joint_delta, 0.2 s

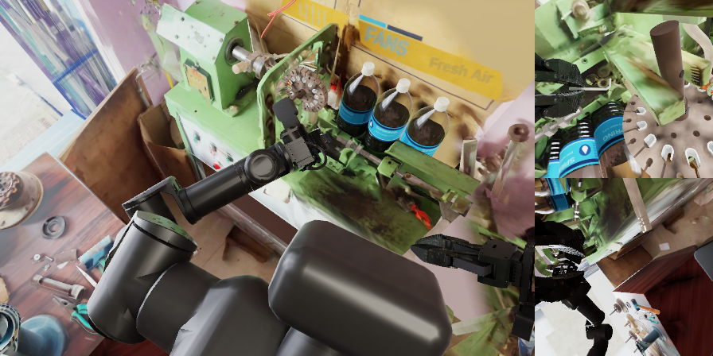R joints -19 -51 2 -127 117 -79 -44, 346 -119 362, 2 84 -54, -80 34 49, 26. L joints -23 33 -32 -104 102 1 64, 584 188 221, 70 -2 -72, 55 -63 55, 5. Camera -17 32 1067, 43 24 -87, 49 -87 0

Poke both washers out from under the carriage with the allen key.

R500500500500500500500501 L500504498497499502500495
